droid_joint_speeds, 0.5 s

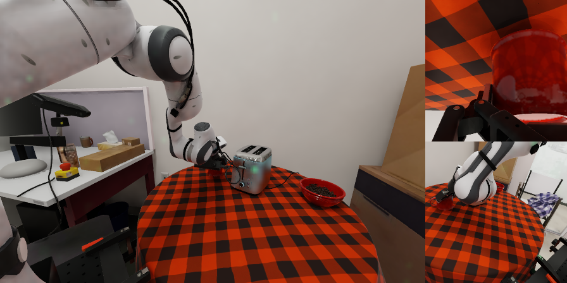R joints 8 57 11 -99 -6 193 -12, 726 263 63, 54 30 -79, -46 89 2, 85. Camera 139 -330 422, 67 70 -25, 72 -69 -1

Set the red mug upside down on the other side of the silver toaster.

[0.02, 0.05, -0.02, 0.03, -0.02, 0.04, 0.00, 0.50]
